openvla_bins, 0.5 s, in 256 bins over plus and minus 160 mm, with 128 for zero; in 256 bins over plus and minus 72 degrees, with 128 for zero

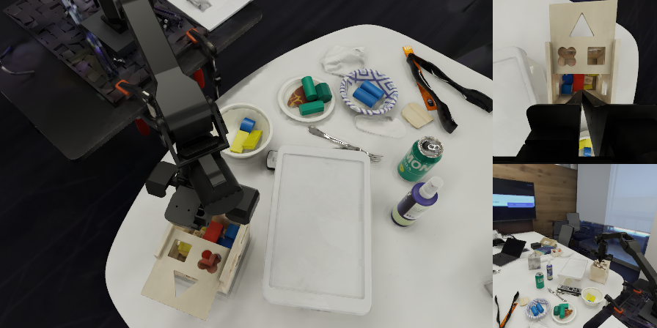R -74 91 703, 0 65 76, -94 -27 23, 0. Camera 845, 0 -47 -88

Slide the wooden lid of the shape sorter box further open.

122 165 146 119 124 130 0
